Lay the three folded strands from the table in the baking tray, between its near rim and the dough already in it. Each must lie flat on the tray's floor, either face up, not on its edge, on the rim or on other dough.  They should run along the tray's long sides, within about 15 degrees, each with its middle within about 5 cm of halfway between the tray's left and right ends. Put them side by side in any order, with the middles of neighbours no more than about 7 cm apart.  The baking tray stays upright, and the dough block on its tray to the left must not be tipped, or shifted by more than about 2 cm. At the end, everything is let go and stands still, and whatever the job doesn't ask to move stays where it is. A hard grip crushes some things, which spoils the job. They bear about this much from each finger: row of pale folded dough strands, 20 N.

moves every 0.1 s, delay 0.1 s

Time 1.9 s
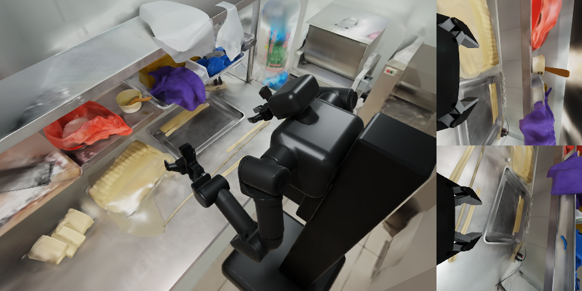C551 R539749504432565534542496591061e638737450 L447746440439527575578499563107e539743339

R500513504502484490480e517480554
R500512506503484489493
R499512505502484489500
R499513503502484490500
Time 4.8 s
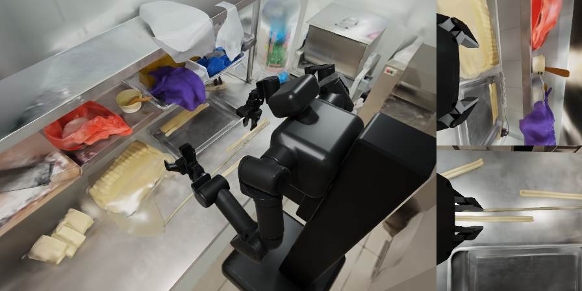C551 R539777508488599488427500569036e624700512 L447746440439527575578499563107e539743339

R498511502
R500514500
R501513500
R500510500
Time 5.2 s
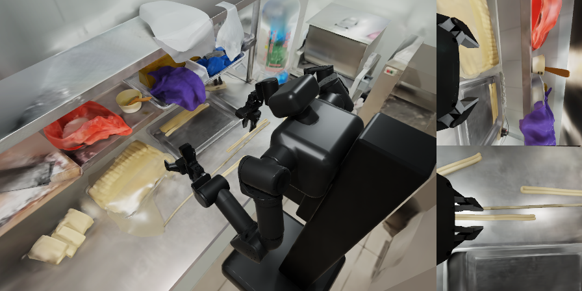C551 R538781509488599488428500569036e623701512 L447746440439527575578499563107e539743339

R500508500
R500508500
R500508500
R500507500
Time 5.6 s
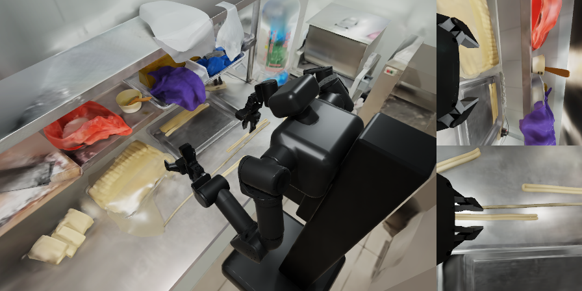C551 R538784509488599488428500569036e623703511 L447746440439527575578499563107e539743339

R500507500
R500505500
R500502499
hold
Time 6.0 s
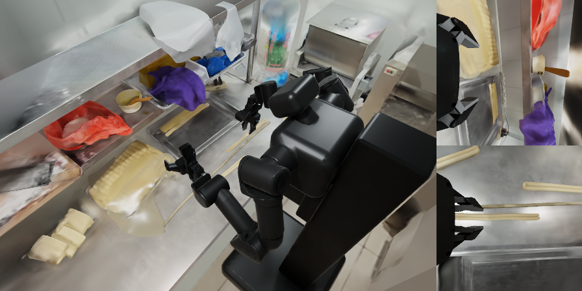C551 R538786509488599488428500569036e622703511 L447746440439527575578499563107e539743339

hold
R500503499
R501504499
R501506499
R501506500
R501507499
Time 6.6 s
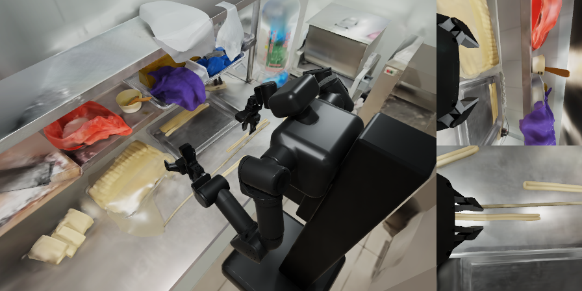C551 R538787509488599488428500569036e622704511 L447746440439527575578499563107e539743339

R501507499
R500507499
R500506500
R500505500
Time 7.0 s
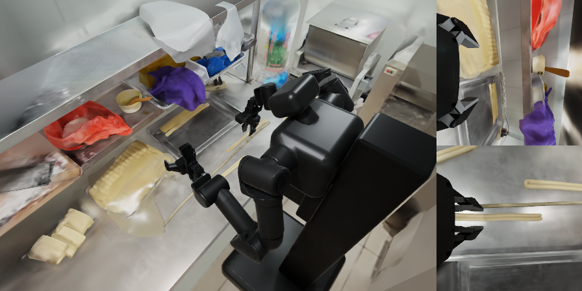C551 R538789509488599488428500569036e622705510 L447746440439527575578499563107e539743339

R501505500
R500505499
R501505499
R500505500
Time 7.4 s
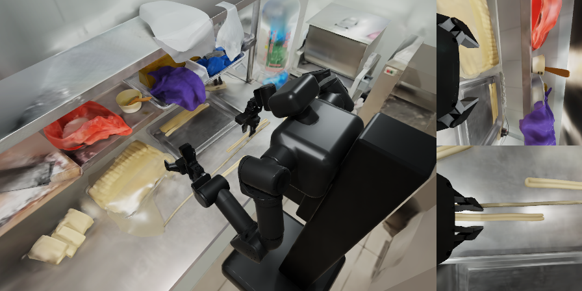C551 R538791509488599488428500569036e622706510 L447746440439527575578499563107e539743339

R500506500
R500505500
R500500500
hold
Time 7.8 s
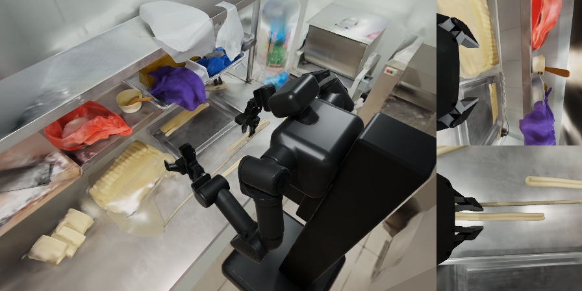C551 R538792509488599488428500569036e621706510 L447746440439527575578499563107e539743339

R500499500
hold
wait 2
R500499500500500500495
R500498500500500500495
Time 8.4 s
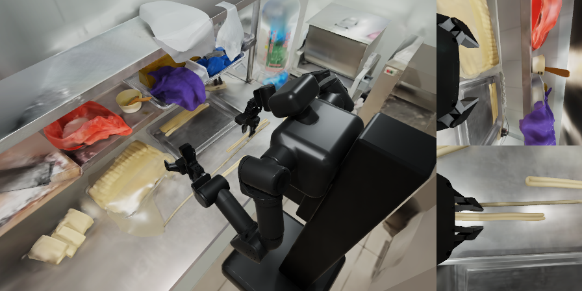C551 R538792509488599488428500569036e621706510 L447746440439527575578499563107e539743339

R500498500500500500490
R500499501500500500490
R500500501500500500490
R500500501500500500490
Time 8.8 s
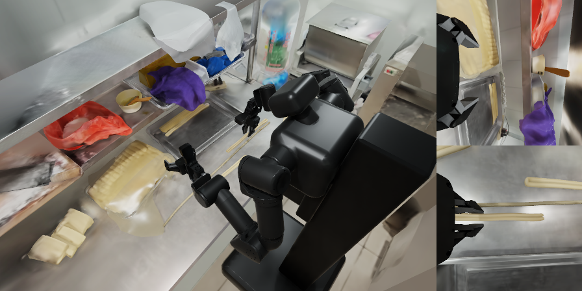C551 R538791509488599488428500569024e621706510 L447746440439527575578499563107e539743339

R500500501500500500490
R500500501500500500491
R500500501500500500492
R500500500500500500494
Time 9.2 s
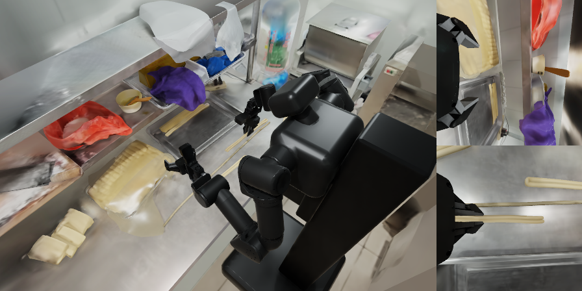C551 R538791509488599488428500569012e621706510 L447746440439527575578499563107e539743339

R500499500
hold
R500493500
R500487500
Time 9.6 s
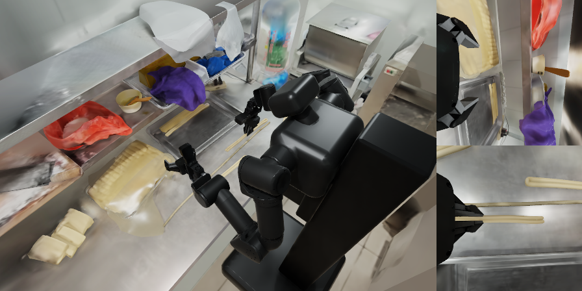C551 R538791509488599488428500569009e622705510 L447746440439527575578499563107e539743339

R499477500
R499470499
R498463499
R498460500
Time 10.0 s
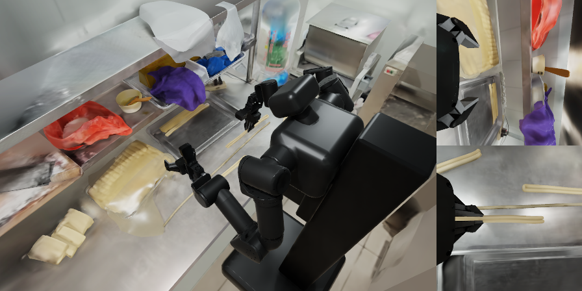C551 R538782509489599487428501569009e623702511 L447746440439527575578499563107e539743339

R498474500
R498491500
hold
hold
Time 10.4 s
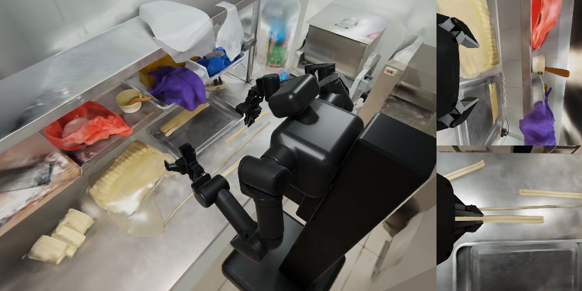C551 R538773509488599488428500569009e623699513 L447746440439527575578499563107e539743339

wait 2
R493500500501500501500
R485499502503500502500
R473499503504500504500
R467499504505500505500
R464499504505500506500
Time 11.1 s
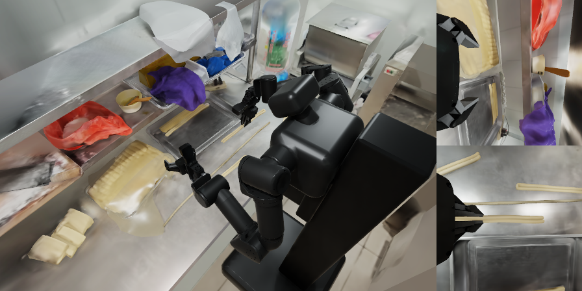C551 R531773510485598492428494569009e619701513 L447746440439527575578499563107e539743339

R464499504506500506500
R464500503506500506500
R464500502505500505500
R464499504505500505500
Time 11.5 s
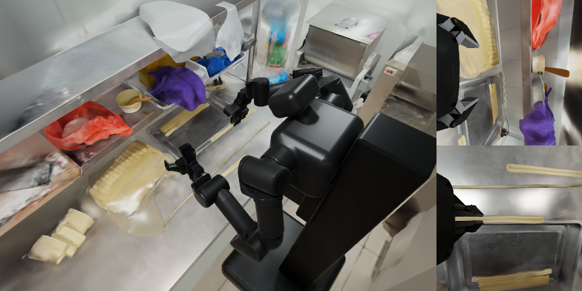C551 R516773511476597499429483568009e610705512 L447746440439527575578499563107e539743339

R463498504506500506500
R464499504506500506500
R464499503505499505500
R464499504505499505500
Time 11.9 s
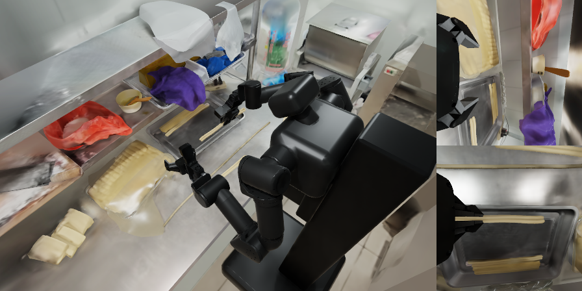C551 R502773512469595507431473567009e600708509 L447746440439527575578499563107e539743339

R463498503506500506500
R464499503506500506500
R464500503505500505500
R465503505505500505500
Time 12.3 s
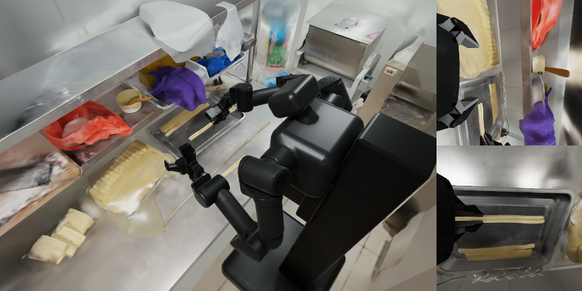C551 R488773514462591514433462564009e590710506 L447746440439527575578499563107e539743339

R465506505505500505500
R469513507504500504500
R474516508503500503500
R485512506
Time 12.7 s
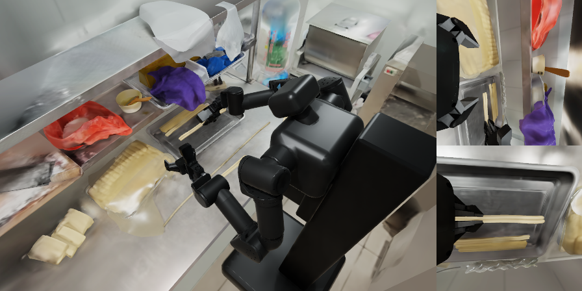C551 R475776516456588519436454562009e581712501 L447746440439527575578499563107e539743339

R490512505
R491513505
R493514505
R494511504
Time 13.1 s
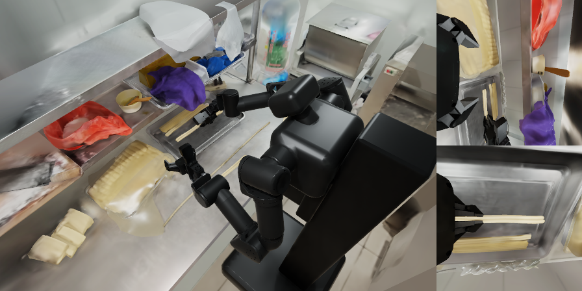C551 R471782518455587520436453561009e576713498 L447746440439527575578499563107e539743339

R496509503
R496507502
R497506501
R497505501
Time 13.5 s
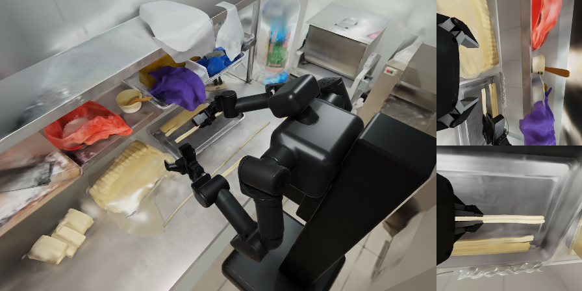C551 R469785519455587520436453562009e574714496 L447746440439527575578499563107e539743339

R497505501
R497506501
R497504501
R498502500
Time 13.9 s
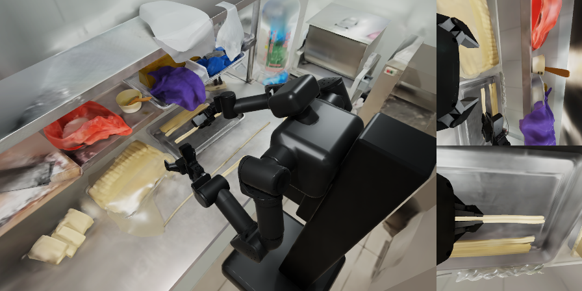C551 R468788520455587520436454562009e573714495 L447746440439527575578499563107e539743339

hold
hold
hold
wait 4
R500499500501499500527
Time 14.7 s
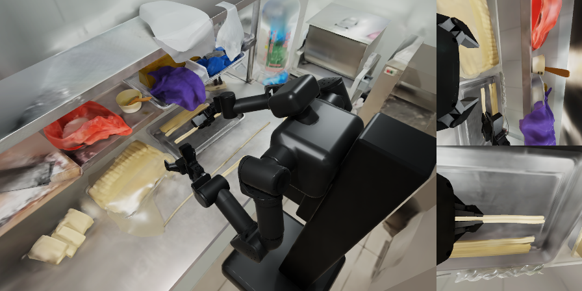C551 R468788520455587520436453562009e572714495 L447746440439527575578499563107e539743339

R500499500501499500527
R500498501500500500520
R501498502500500500505
R505488498
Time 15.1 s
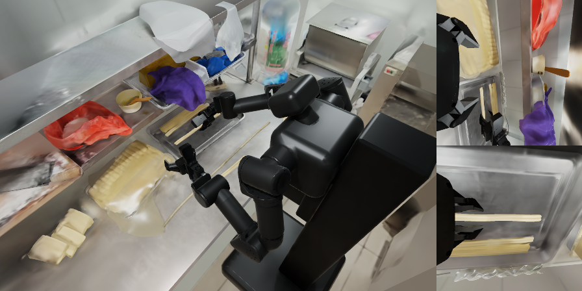C551 R468788520455587520436453561035e573714496 L447746440439527575578499563107e539743339

R509478493
R516470490
R523467488500499499500
R529476490499497498500
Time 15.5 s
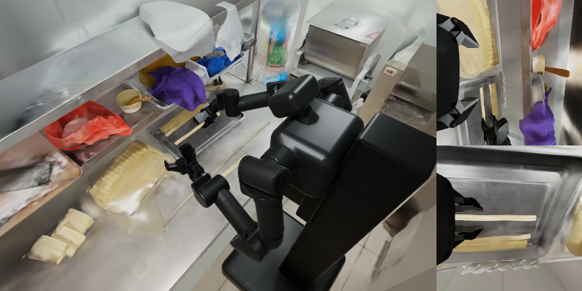C551 R473778517456587520436454561035e578713500 L447746440439527575578499563107e539743339

R531485492498496498500
R535495496498497496500
R537500496498496496500
R537502496497496496500
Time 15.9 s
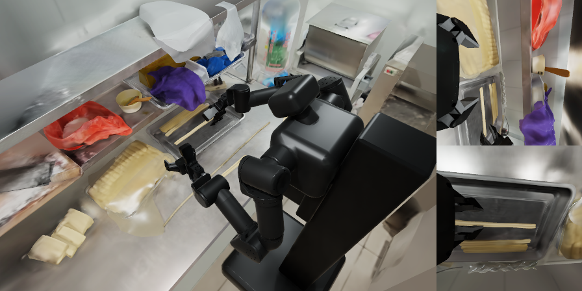C551 R485772515458589516431457559035e590710506 L447746440439527575578499563107e539743339

R538504496497496495500
R536502497498496496500
R537502497498496496500
R537503497497496495500
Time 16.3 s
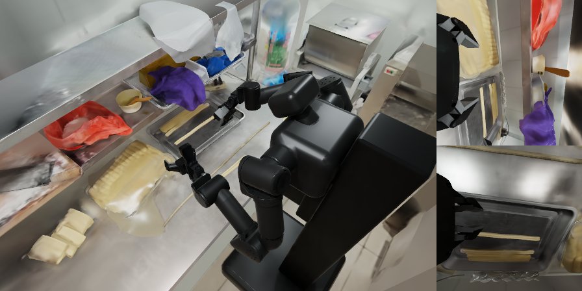C551 R499773514462592511426463556035e602707510 L447746440439527575578499563107e539743339

R536502497497496496500
R536502498497496496500
R538503497497496495500
R537502497498496496500
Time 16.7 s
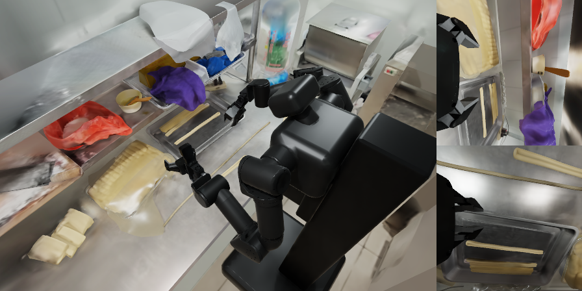C551 R513773513467594505421470553035e613703512 L447746440439527575578499563107e539743339

R537502497498496496500
R537502497497496495500
R537502498497496495500
R537502498498496496500
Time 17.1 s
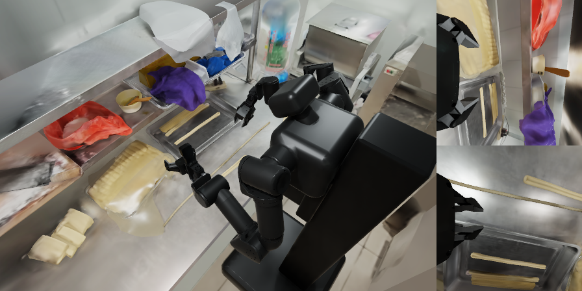C551 R527774512473596500416476549035e624698513 L447746440439527575578499563107e539743339

R537502497498496496500
R537502497497496496500
R537502498497496496500
R537502499498496495500
